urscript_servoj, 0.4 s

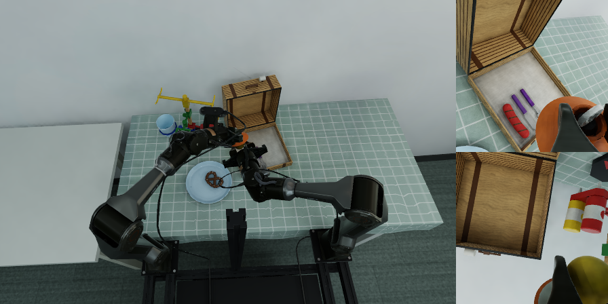R joints 69 93 -60 -78 50 -88, 298 -3 221, 87 15 -48, -25 96 -15, 33. L joints -35 84 -70 -22 32 -5, 319 13 274, 52 -61 -60, -47 -79 40, 27. Camera -155 49 981, 50 -1 -87, -7 -100 -2
servoj([1.2049, 1.6307, -1.0411, -1.3533, 0.8744, -1.5355]) # right
rq_move(170) # right
servoj([-0.6079, 1.4712, -1.2299, -0.3856, 0.5553, -0.0803]) # left
rq_move(186) # left

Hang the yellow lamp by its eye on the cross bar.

servoj([1.2049, 1.6307, -1.0411, -1.3552, 0.8745, -1.5355]) # right
rq_move(255) # right
servoj([-0.6135, 1.4742, -1.2340, -0.3697, 0.5595, -0.0922]) # left
rq_move(141) # left
